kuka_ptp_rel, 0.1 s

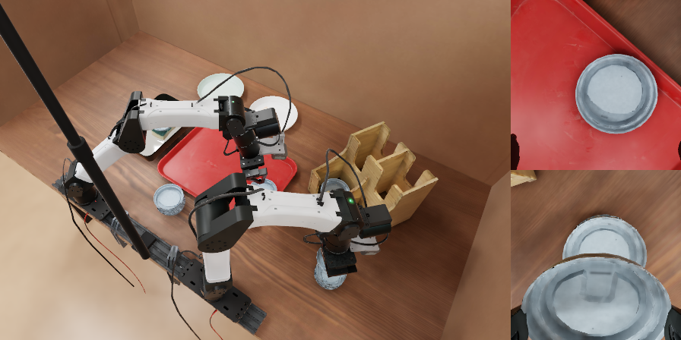R joints -46 94 70 -61 0 0, 215 -470 122, 7 -6 -100, -72 -69 -1, 80. L joints -51 140 135 -70 -1 1, 343 -160 119, 18 -19 -96, -77 -64 -1, 95. Camera -165 -501 965, 48 33 -81, 57 -82 0

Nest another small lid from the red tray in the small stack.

R: PTP_REL {A1 0.06, A2 0.03, A3 0.08, A4 -0.09, A5 0.01, A6 0.00}
R: GRIP(76.7)
L: PTP_REL {A1 -0.04, A2 0.10, A3 0.09, A4 -0.06, A5 -0.01, A6 0.00}
L: GRIP(95.4)
